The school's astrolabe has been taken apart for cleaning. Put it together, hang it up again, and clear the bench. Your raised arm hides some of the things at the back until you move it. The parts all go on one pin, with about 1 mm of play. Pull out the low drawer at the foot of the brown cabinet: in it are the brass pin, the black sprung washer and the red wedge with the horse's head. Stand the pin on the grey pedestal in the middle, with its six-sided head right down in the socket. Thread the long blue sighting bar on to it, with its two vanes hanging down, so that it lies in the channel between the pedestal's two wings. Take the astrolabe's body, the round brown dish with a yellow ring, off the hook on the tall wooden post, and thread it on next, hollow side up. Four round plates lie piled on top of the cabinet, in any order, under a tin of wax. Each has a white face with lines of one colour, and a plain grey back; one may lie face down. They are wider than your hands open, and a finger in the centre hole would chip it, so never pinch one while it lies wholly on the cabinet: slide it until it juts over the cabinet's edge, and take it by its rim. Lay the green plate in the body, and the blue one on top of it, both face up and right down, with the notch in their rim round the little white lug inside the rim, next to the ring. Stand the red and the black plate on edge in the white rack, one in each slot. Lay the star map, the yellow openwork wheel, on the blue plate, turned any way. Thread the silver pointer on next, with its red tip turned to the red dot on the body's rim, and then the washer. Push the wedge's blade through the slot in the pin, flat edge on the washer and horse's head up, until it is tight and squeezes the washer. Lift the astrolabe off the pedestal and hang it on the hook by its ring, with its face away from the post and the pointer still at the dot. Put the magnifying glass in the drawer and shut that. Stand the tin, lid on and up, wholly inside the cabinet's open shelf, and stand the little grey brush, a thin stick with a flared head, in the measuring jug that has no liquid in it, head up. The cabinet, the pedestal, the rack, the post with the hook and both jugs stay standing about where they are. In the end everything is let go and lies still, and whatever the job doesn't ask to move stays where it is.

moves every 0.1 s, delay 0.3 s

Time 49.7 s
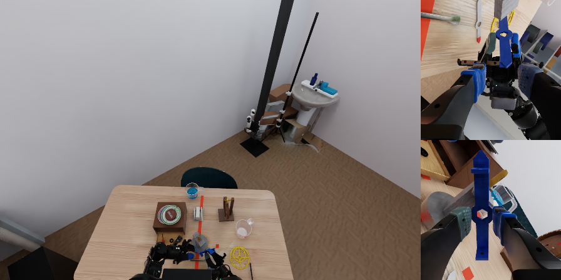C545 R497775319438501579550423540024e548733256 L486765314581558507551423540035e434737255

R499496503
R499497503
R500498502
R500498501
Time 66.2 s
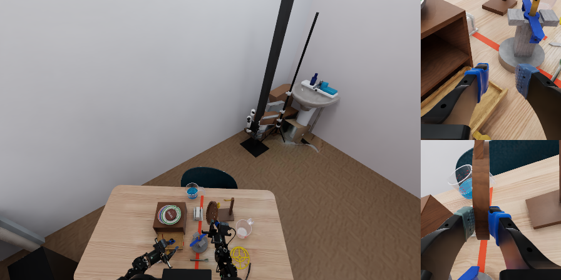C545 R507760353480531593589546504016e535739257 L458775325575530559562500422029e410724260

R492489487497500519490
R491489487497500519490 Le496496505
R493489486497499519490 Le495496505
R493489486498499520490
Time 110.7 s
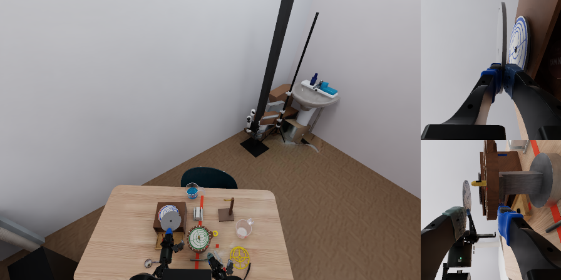C545 R500770314447508585502600492035e524730231 L449758340494506600509599495004e432733245

L531479520495497481497
L530481522495496481497
L527484523495496480497
L525487523495496480497e516506533
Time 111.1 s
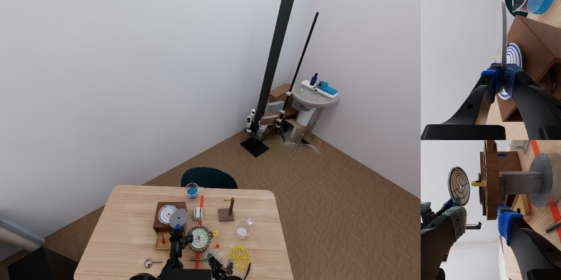C545 R500770314447508585502600492035e524730231 L461753344489522597533593483004e440736248

L519493522494495481497e510504533
L517496522494496483497
L512500521493494484497
L513502519493494483497
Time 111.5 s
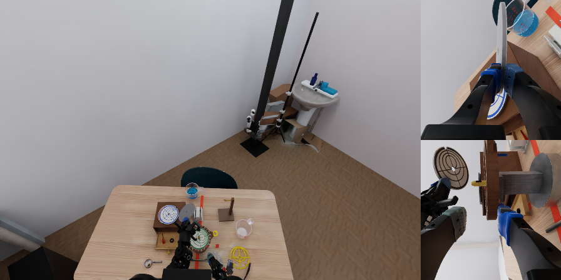C545 R500770314447508585502600492035e524730231 L473749352491536593561576477004e450739259

L511505517492493483497e507498526
L509507515491492484497e500498527
L507507515492493486497
L506508515492493486497
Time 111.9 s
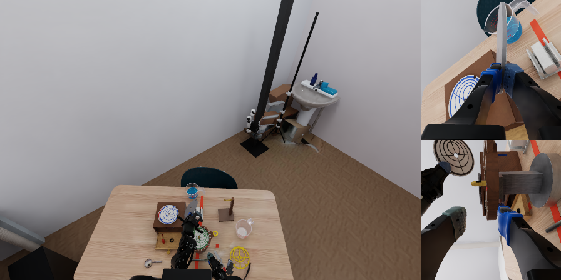C545 R500770314447508585502600492035e524730231 L476751358492547588577559476004e455739267

L503511513491491485497
L504510513492491485497
L502510513492490486497
L501510512492491487497
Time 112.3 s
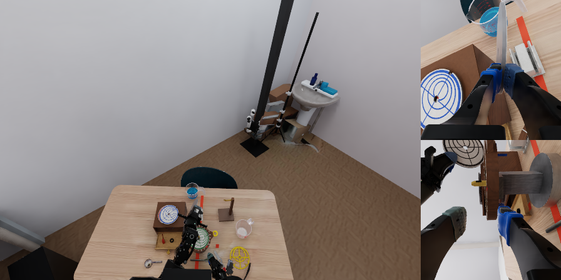C545 R500770314447508585502600492035e524730231 L479756362493560580590538479004e456738275

L501505509496494492497
L500504508497495493497
L500505506496494493497e493496513
L499505507496494493497e491496514
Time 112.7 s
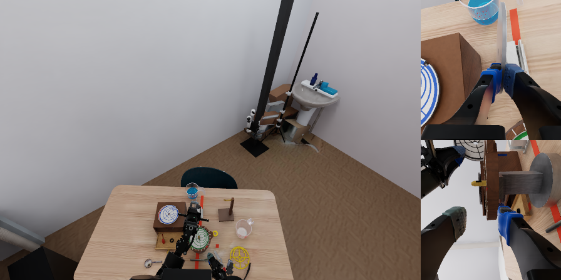C545 R500770314447508585502600492035e524730231 L480761366495570571598518489004e456736283

L499503507498496495497
L496504507498495496497
L498505506497495495497
L499505506497495494497e493496511
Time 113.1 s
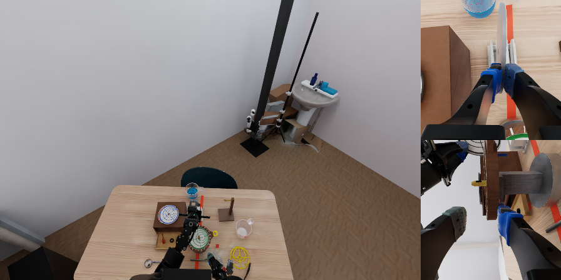C545 R500770314447508585502600492035e524730231 L482763367498574567600507495004e455735286

L501502505499497495497e490496510
L500498505
L495498504
L498499502
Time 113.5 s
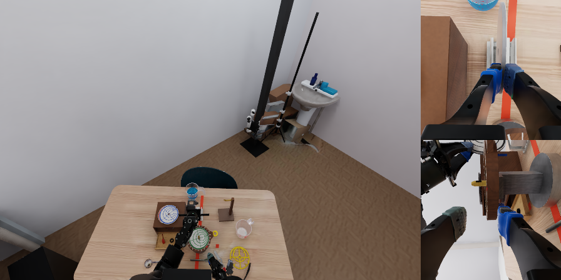C545 R500770314447508585502600492035e524730231 L482765368500578563600499502004e454734288

L499499502
L499499502
hold
hold
hold
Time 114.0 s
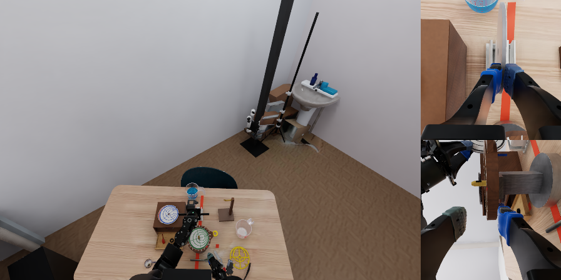C545 R500770314447508585502600492035e524730231 L481765369499577564600499502004e453733289

hold
L499505500500499501497
L498510501
L500515500
L501516499
L501514498e495500502
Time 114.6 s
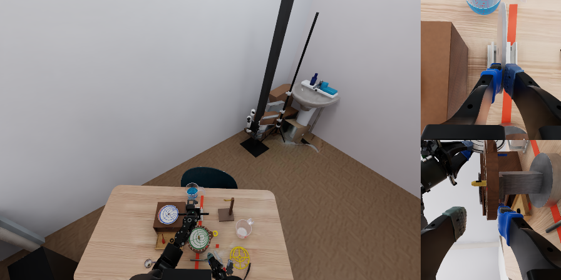C545 R500770314447508585502600492035e524730231 L480766370498576564600500503004e453733290

L500513498e494499502
L501510499
L499507501
L500507500
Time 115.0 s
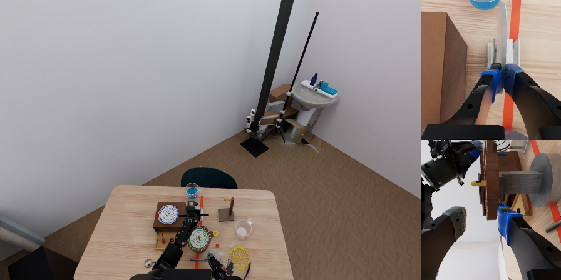C545 R500770314447508585502600492035e524730231 L480771370498577564600500503004e453733290

L501508500
L501509499
L500507499
L500504499e496499502
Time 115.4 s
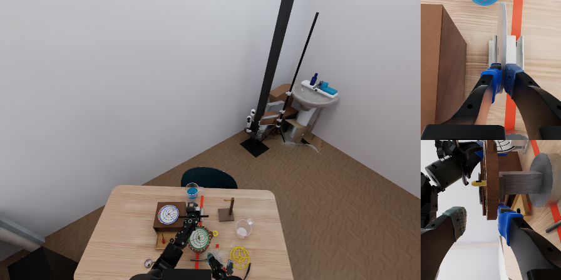C545 R500770314447508585502600492035e524730231 L480774370498577564600500503004e452733290

Le496499502
L501499500501501501514
L500499501501500500510
L501500500500500500507
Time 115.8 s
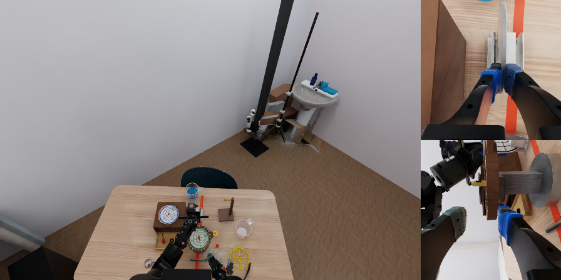C545 R500770314447508585502600492035e524730231 L480776370498577564600500503004e452733290

hold
hold
hold
hold
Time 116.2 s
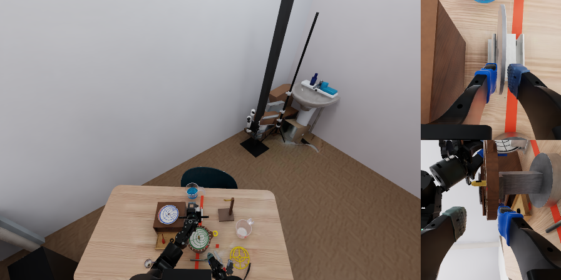C545 R500770314447508585502600492035e524730231 L480776370498576564600501503013e451733290

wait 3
L500490493
L500480486
L494474479503505504516
L486478472504508509516
L479485472506509513509
L478490476507509515500
L477494479507509516500e480505475
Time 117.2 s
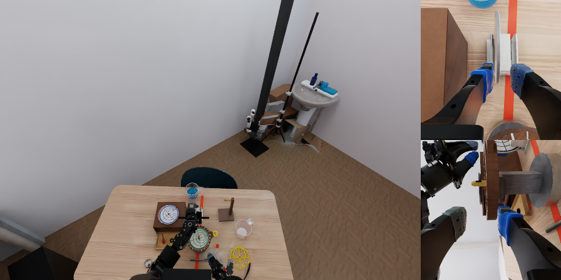C545 R500770314447508585502600492035e524730231 L479766364497574567600505498028e445734286

L479494481506510517500e484504475
L481497480505508516500
L481497482505508516500
L483498482505509517500
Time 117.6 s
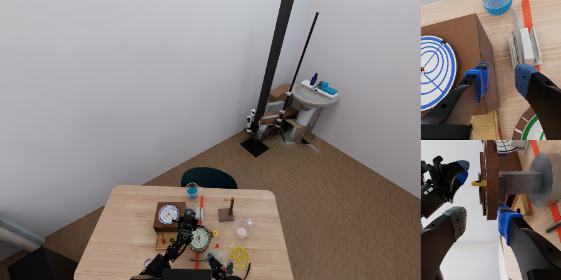C545 R500770314447508585502600492035e524730231 L472761357493565575596525488028e437736280

L482498483506509517500e482497480
L484500483505508518500e484496480
L484501483505507517500
L486502483505508517500
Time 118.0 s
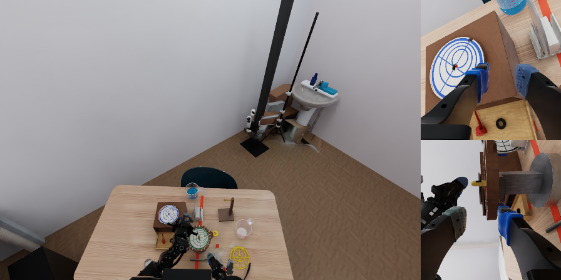C545 R500770314447508585502600492035e524730231 L464758351488554583584550480028e429735273

L485503483505508518500
L486505484504508518500
L486506484504508518500
L487508486505508517500e488492484
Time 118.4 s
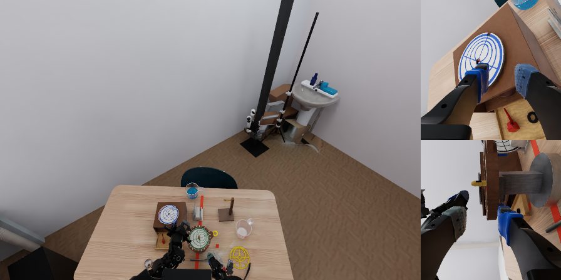C545 R500770314447508585502600492035e524730231 L459758347484544588571568479028e423733268

L487510487506508517500e491493483
L486514489505507517500
L486515492505507517500
L489515496506508517500
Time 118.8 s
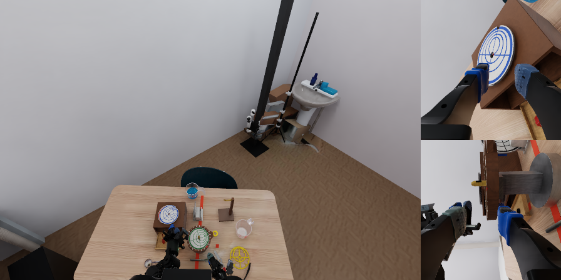C545 R500770314447508585502600492035e524730231 L454758342485532594550584479028e417730264

L490515499506508518500
L491515503505507515500e503502496
L494512505504506512500e505504497
L493510504503503509500
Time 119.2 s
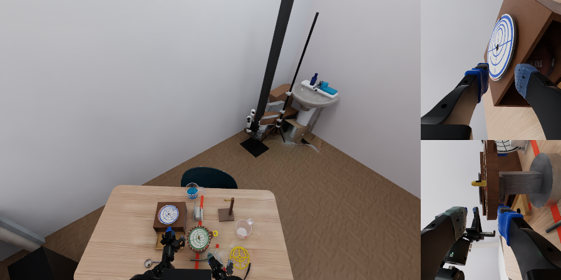C545 R500770314447508585502600492035e524730231 L449763341488519597527595484028e415728261

L499508502502503506500
L499506503502503505500
L500505504503504505500
L499506504503504506500
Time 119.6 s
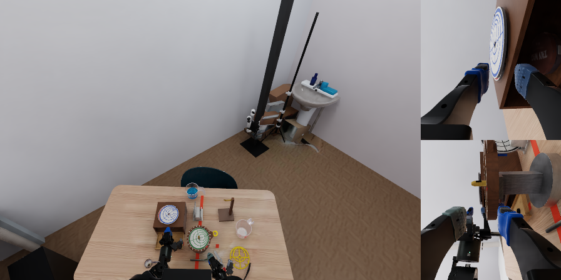C545 R500770314447508585502600492035e524730231 L445768342493513599508599488028e416729261

L499505504502503505500e507505497
L500503503501502502500e506504496
L500502500
L501504497
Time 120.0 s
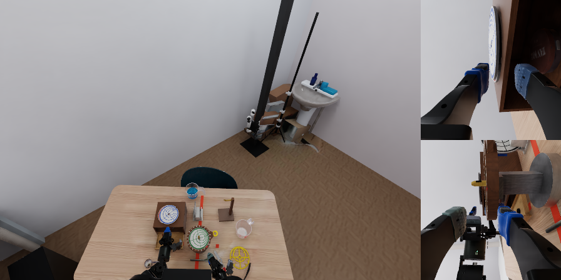C545 R500770314447508585502600492035e524730231 L444769344497509600500600491028e416729262

L501502498
L501502498
L501502498
L501501498
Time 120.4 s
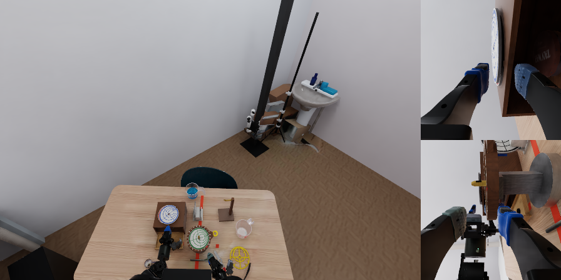C545 R500770314447508585502600492035e524730231 L444769345498507600499600493028e418730261

hold
hold
hold
hold
L501502511
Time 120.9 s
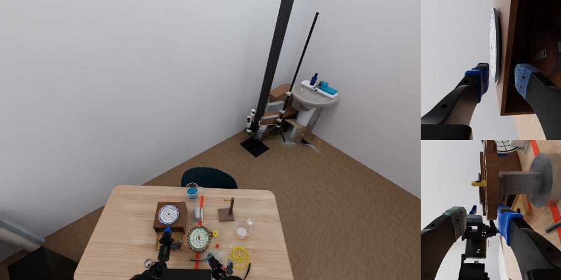C545 R500770314447508585502600492035e524730231 L444769345498508600500600492028e418730262

L502503522
L502501533
L502496538
L500495537
L499494535e515506519
L500500522e515506511
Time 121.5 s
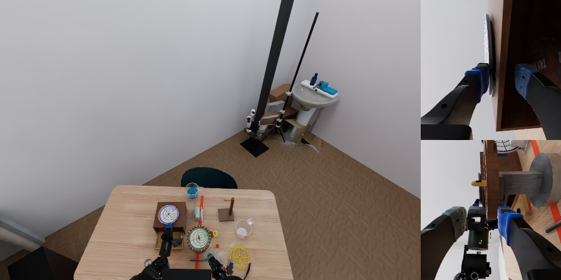C545 R500770314447508585502600492035e524730231 L445772352499510600499600490028e421732266

L500505510
L502510502
L500512501
L500511494
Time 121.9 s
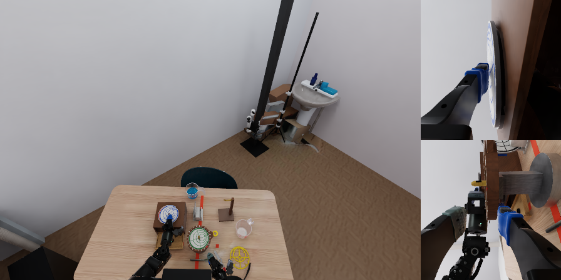C545 R500770314447508585502600492035e524730231 L445772362498508600500600492029e426734272

L499510488496499501500
L499509482496500501500
L500509479496501501500e500502480
L498509478496500501500e501502479
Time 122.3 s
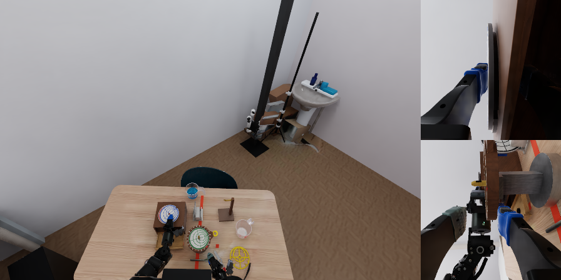C545 R500770314447508585502600492035e524730231 L445772362499504600501600496030e427735273

L496510478496499500500
L498509478497499501500
L498509479497500501500
L498505485496500501517
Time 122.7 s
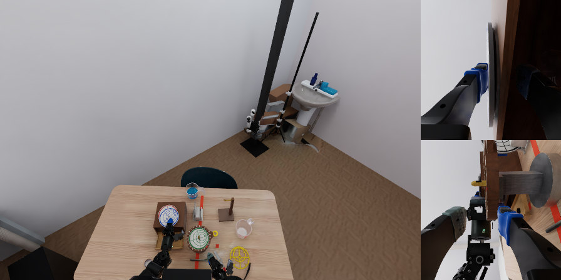C545 R500770314447508585502600492035e524730231 L446772356499504600501600496030e427735266

L497501491496499501517
L498494496498499501510e499499490
L499488499e500499491
L498492492
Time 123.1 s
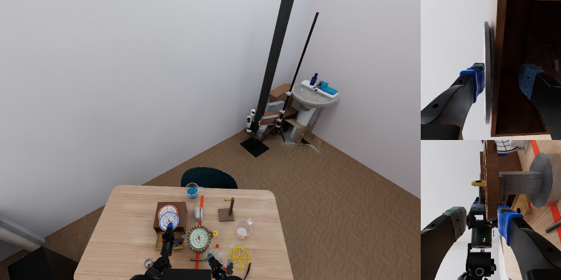C545 R500770314447508585502600492035e524730231 L446774350499508600500600492045e426735262

L500497485
L499501486
L497499488501500500483
L496497490502500500483
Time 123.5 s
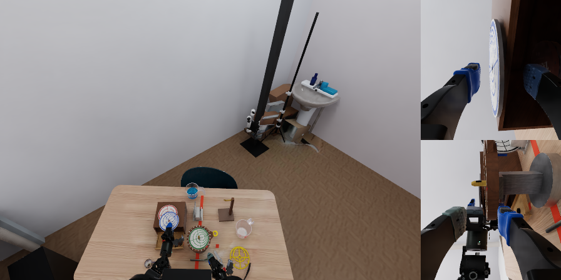C545 R500770314447508585502600492035e524730231 L446771348499509600501600491046e425734258

L495498491502500501490
L495498492
L496499494502500500500
L495497498504500500500e503501495
